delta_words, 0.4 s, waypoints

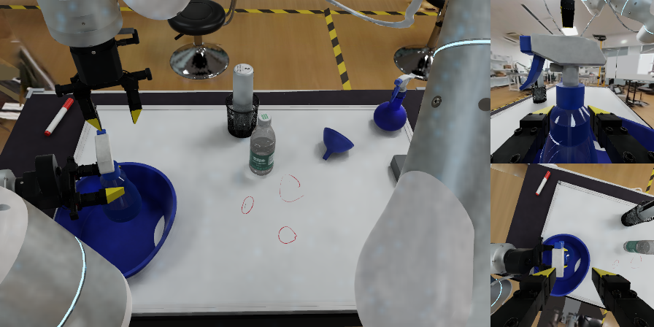R -225 514 533, -3 100 5, 95 1 32, 56. L -254 664 516, 94 13 30, 30 0 -95, 53. Camera 813, 1 76 64, 100 -2 0

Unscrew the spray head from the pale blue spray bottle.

R left 36 down 27 near 20 tipnear 4 cw 1 tipright 1 close 1 L down 21 tipaway 0 close 41
